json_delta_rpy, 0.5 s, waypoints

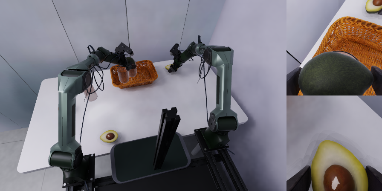R 532 -300 32, 36 32 -88, 73 -68 6, 69. L 535 -5 127, 36 -68 -64, -88 -47 0, 90. Camera -202 70 727, 60 -13 -79, -22 -98 0

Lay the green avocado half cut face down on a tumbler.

{"right": {"position": {"x": 0.1, "y": -0.1, "z": 0.0}, "rotation": {"roll": 0.0, "pitch": 0.0, "yaw": -0.2}, "grip": 0.52}, "left": {"position": {"x": -0.1, "y": -3.2, "z": -1.1}, "rotation": {"roll": -0.3, "pitch": -0.2, "yaw": 0.1}, "grip": 0.84}}
